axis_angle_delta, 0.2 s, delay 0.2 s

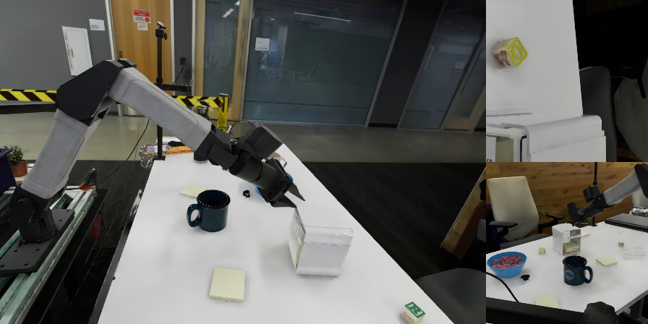R 602 -46 184, 81 27 -52, 56 -9 82, 25. Camera 344 -512 505, 21 89 -41, 98 -18 10

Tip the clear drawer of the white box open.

position: -0.6 -0.3 -2.5; rotation: 0.22 0.97 -0.06 2.4
